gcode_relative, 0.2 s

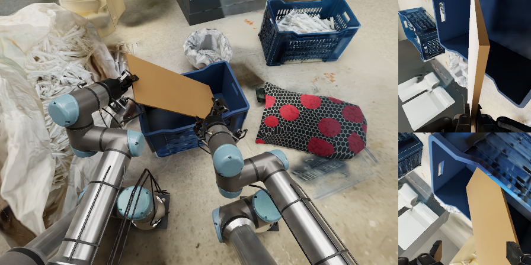R 315 -11 364, 87 20 -45, -47 64 -62, 87. L 404 256 423, 81 -34 -48, -20 60 -77, 8. Camera -159 -7 1038, 48 2 -88, 2 -100 -2

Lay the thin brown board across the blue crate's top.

T1 G91 G1 X-0.6 Y5.0 Z-1.5 A-0.5 B-0.8 C0.7 S87.3
T2 G91 G1 X0.5 Y-1.1 Z2.7 A0.0 B0.0 C0.0 S0.2
